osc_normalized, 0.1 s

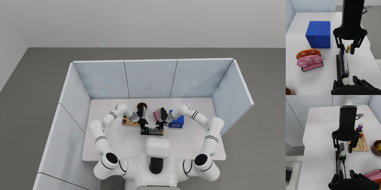R 371 -37 155, 1 50 -87, 100 -3 0, 25. L 381 47 134, -2 -54 -84, -100 3 0, 36. Camera -181 45 1381, 57 3 -82, 2 -100 -2

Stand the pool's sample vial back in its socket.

[0.000, 0.000, 0.000, 0.000, 0.000, 0.000, 0.17, -0.001, -0.001, -0.005, 0.000, 0.000, 0.000, -0.20]
